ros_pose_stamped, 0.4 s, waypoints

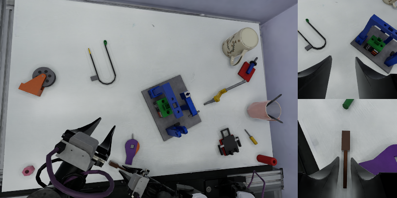R 111 138 21, 45 82 -35, 88 -48 -1, 18. L 285 204 250, 85 -49 -20, -46 -87 19, 39. Camera 297 199 700, 12 -23 -97, -2 -97 23
right_pose: {position: {x: 0.1110, y: 0.1377, z: 0.0214}, orientation: {x: -0.710, y: -0.416, z: -0.487, w: 0.293}}
right_gripper: {position: 0.0182}
left_pose: {position: {x: 0.2850, y: 0.2037, z: 0.2496}, orientation: {x: 0.765, y: -0.126, z: 0.591, w: 0.222}}
left_gripper: {position: 0.0390}

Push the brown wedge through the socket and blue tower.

right_pose: {position: {x: 0.1110, y: 0.1372, z: 0.0207}, orientation: {x: -0.710, y: -0.417, z: -0.486, w: 0.292}}
right_gripper: {position: 0.0000}
left_gripper: {position: 0.0395}
